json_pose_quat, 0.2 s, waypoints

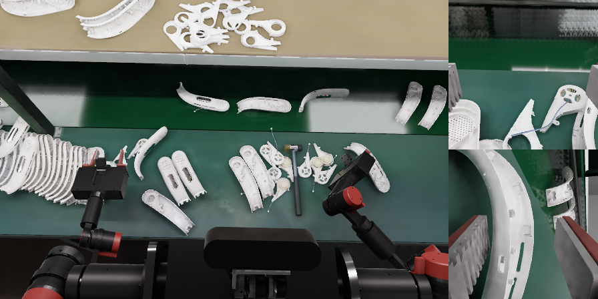R 434 -419 57, 71 -55 -44, 25 -39 89, 36. L 397 407 127, 94 1 -35, 2 -100 2, 70. Camera -23 56 1202, 38 -1 -92, 2 -100 1
{"right": {"position": [0.434, -0.419, 0.057], "rotation": [0.455, 0.789, 0.313, 0.267], "gripper": 0.036}, "left": {"position": [0.397, 0.407, 0.127], "rotation": [0.002, 0.822, 0.012, 0.569], "gripper": 0.070}}

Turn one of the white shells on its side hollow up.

{"right": {"position": [0.412, -0.399, 0.090], "rotation": [0.454, 0.790, 0.316, 0.265], "gripper": 0.070}}
